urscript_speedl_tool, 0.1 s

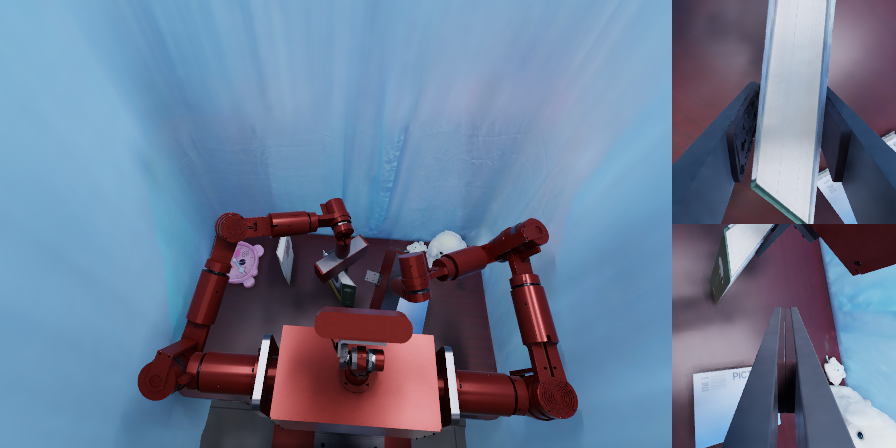R 122 953 451, -20 82 53, 29 -47 83, 0. L 26 1063 502, -1 100 6, 81 -3 58, 29. Camera 1222, 1 83 55, 100 -1 0

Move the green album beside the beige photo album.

speedl(in_tool([0.000, 0.000, 0.000, 0.00, 0.00, 0.00]), a=5) # right
rq_move(255) # right
speedl(in_tool([0.001, -0.002, -0.013, 0.00, 0.00, 0.00]), a=5) # left
rq_move(218) # left
